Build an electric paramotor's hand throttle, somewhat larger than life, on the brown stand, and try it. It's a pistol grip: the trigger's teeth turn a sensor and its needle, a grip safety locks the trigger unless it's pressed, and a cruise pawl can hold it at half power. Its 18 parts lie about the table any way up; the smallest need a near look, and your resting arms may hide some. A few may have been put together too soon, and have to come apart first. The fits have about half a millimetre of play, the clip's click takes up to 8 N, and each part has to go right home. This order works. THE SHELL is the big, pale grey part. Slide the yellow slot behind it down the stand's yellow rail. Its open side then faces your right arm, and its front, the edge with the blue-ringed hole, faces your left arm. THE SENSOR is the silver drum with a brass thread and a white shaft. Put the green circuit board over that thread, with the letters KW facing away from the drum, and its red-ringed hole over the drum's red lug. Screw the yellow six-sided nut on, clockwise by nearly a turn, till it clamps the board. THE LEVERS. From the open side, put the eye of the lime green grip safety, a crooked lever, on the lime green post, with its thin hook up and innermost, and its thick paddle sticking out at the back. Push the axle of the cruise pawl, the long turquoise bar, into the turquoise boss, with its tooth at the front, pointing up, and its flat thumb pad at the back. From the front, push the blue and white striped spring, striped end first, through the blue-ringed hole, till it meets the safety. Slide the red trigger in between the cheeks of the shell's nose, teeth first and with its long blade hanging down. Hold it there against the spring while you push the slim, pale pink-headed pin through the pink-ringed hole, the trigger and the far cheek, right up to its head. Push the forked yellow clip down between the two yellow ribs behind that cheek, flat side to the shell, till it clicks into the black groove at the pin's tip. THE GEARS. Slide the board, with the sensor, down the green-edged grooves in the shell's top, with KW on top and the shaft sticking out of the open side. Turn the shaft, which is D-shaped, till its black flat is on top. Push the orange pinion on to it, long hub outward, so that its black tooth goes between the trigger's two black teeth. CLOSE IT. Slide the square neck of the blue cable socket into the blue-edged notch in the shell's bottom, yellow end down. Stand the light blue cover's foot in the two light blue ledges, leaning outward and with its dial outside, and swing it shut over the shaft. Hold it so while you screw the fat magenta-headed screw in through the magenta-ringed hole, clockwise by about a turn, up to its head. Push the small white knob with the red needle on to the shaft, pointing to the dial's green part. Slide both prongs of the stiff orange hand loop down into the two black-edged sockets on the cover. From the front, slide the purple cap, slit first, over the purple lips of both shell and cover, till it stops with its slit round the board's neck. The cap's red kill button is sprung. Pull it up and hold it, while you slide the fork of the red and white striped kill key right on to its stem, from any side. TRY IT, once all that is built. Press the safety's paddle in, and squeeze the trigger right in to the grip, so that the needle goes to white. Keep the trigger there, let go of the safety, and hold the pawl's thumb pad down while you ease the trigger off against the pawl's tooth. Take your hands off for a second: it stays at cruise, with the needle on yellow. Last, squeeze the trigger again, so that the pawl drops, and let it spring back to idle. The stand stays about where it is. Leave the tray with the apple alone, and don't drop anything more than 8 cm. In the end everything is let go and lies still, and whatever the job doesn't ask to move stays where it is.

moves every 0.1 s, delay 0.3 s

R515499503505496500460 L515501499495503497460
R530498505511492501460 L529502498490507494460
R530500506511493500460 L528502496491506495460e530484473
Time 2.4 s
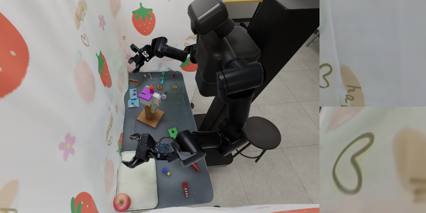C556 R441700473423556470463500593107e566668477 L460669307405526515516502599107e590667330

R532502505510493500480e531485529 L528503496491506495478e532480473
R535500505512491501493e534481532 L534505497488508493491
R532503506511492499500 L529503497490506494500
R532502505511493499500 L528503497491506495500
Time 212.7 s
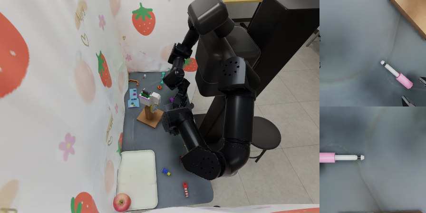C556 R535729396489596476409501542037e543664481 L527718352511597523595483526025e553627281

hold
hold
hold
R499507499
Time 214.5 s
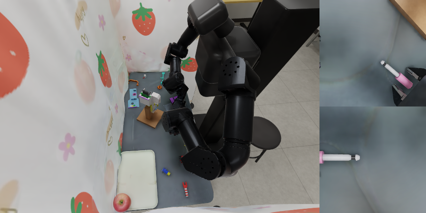C556 R533738394489597477409500541037e536662479 L527718352511597523595483526025e553627281

R500500500499501500464
R501500501500500500476
R501501501500500500487
R501501500500500500487
R501500500500500500487
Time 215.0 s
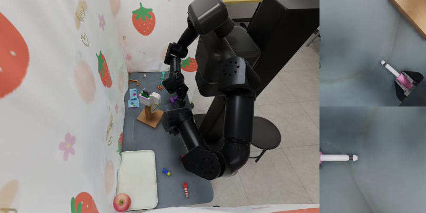C556 R533737393489596476409500542015e536662479 L527718352511597523595483526025e554627281

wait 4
R500493500 L508501486497498499508
R500487500 L515502473493495497508
R498483499 L519502465491494496505
R498489499 L510501480494497498500
R498488499 L511501479494497498500
R499483500 L515502473493495497500
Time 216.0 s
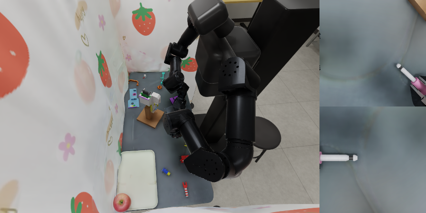C556 R534734394489597476409500541015e536662479 L531719345512598518594483531032e556625279

R498480498e491496501 L519503466491494497500
R497487498e488495501 L512502478494496498500
R494495500 L512501478494496497500
R496499500 L515502470492495497500
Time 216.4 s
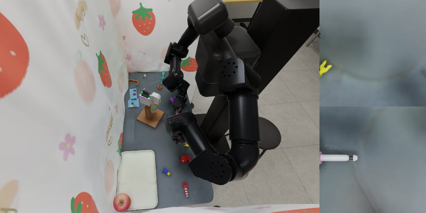C556 R534728394489597476409500541015e536662480 L536720335515599509591483538032e559623278

R498499499 L518503465491495497500
R498499499 L512502478494497498500
R498499499 L512503478494496497500
Re492496501 L515504472493495497500
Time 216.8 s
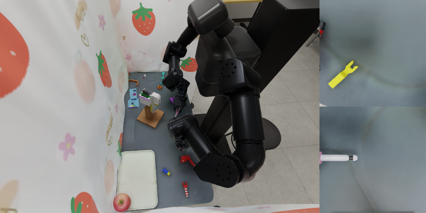C556 R534727394489597476409500541015e534661480 L542720325518598500588484545032e563621276

Re492496501 L517504469492495497500
R498501502 L514503477494496497500
L510507484496497498500
L508509487496498499500
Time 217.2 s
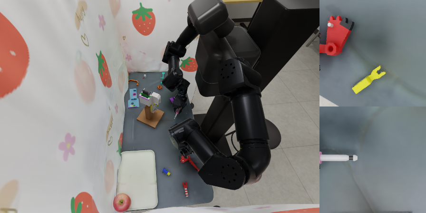C556 R533726393489596476409500542015e533661480 L547722315522597492584485552032e566619275

L508509489497499499500e497499500
L508508493498499498500e496498500
L504506492
L501505494499499500500
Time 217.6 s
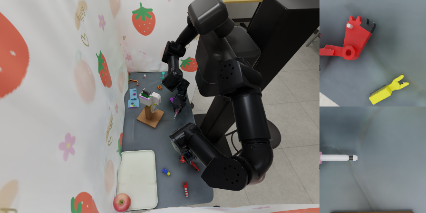C556 R533726394488596476409499541015e532661480 L551725309524596488582487556032e567619275

L503505495
L504505494498499499500
L506505494
L504503497
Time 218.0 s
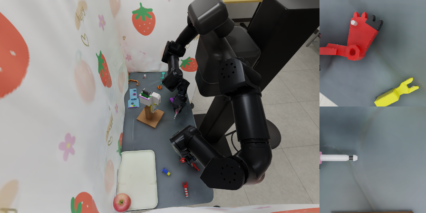C556 R533726394489596476409500541015e532660480 L553727307525596486581487557032e566619275

L502501498
Re496498501
Re496498501
hold
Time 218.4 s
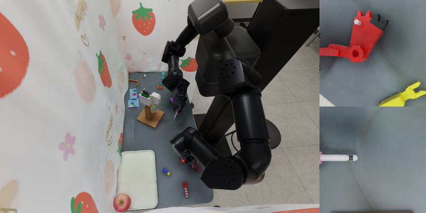C556 R533726393489596476409500541015e532660480 L554729305526595485581487558032e566619275

hold
hold
hold
hold
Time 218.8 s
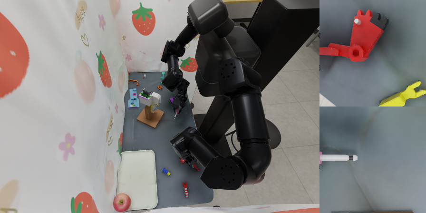C556 R533726393489596476409500541015e531660480 L554729305526595485581487558032e566619275

hold
L502507499
L503512499500500501500
L505510500
L504508500
L503508501
L504508501
L504507501
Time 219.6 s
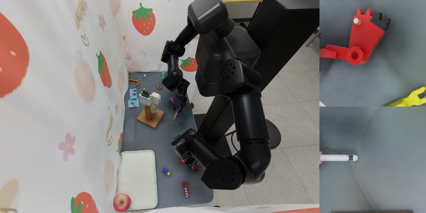C556 R533726393489596476409500541015e531660480 L555732304525596485581488558032e567620275

L504507501
L503508501
L503507501
L503504501
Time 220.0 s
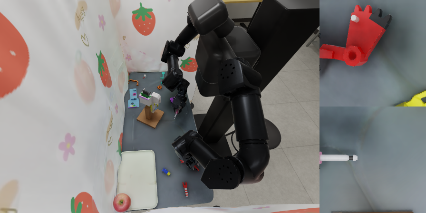C556 R533726393489596476409500541015e531660480 L556735303525596485581488558032e566621276

L502501502
L501500502
hold
L501501502
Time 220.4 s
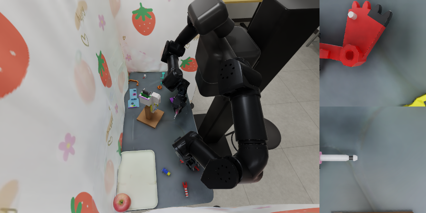C556 R533726393489596476409500541015e531660480 L556737303525596485581488558032e566622276

hold
hold
hold
L500500500500500500468
L500500500500500500468
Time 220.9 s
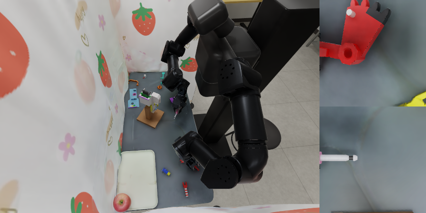C556 R533726393489596476409500541015e531660480 L556737304525596485581488558032e566623276

L500500500500500500479
L500500500500500500491
L500500500500500500491
L500500500500500500491
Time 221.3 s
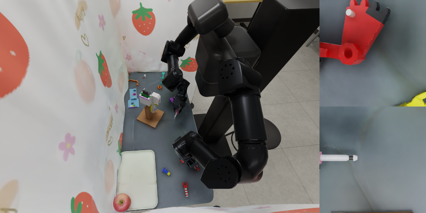C556 R533726393489596476409500541015e530660480 L556737304525596485581488558010e566622276

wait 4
R491482508501495503490 L499483502502501500491
R482465516503489506490 L498466505504502500491
R476462515502489508490 L492470509508503501491
R478467512501491508490 L489482515511504502491
R483472511501492506490e467474507 L492488515511504501491
R482471511502491506490e462468506 L494489516511504501491
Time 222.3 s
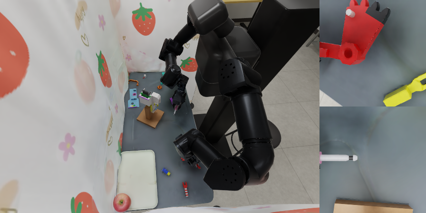C556 R530718398487597478406495532015e526657482 L556730306526596489582484556010e568617274

R478469514503490508490 L492490517511505501491
R480471512502491508490 L493491517511505500491
R482472512501491507490e473467506 L492493517511504501491
R483470513502491506490e471460507 L492493518511504501491
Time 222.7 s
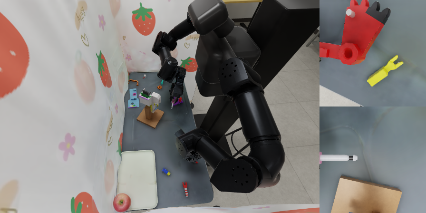C556 R524706403482596478403487520015e515647484 L553725313525597504585477547010e571611272

R480470513502491507490 L493493517510504500491
R480470512502491507490 L492494517511504500491
R482469513502491507490e481460506 L491494517512505501491
R482470511501492507490e482458507 L492495514510504501491
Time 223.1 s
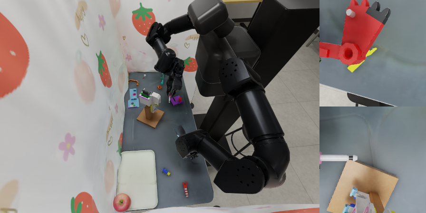C556 R518695408478595478403479507015e505635486 L550722321525595518588470537010e573609272

R487482507501495505490 L491494519512505501491
R494494502 L488492524515506501491
L487492527516506501491
Re493482500 L486492526516506501491
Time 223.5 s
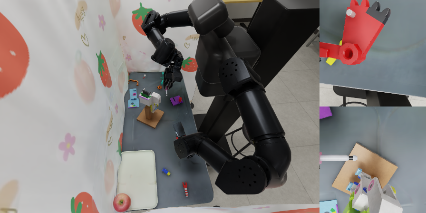C556 R512684413473594478404471496015e499622488 L547719329526591533590465525010e573608272

Re492478499 L487492527517507501491
R497497501 L487492526517507501491
L487493526516506500491
R502501499 L487493527516506500491
